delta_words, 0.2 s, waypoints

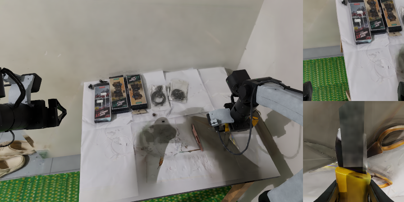R 295 665 403, 3 99 12, -15 -11 98, 31. L -286 469 324, 14 78 61, 99 -17 -1, 92. Camera 742, 0 79 62, 100 0 0

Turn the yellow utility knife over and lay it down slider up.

R left 10 up 28 tipaway 4 cw 8 tipleft 11 close 31 L right 34 down 2 away 17 tipaway 9 cw 5 tipright 7 close 5
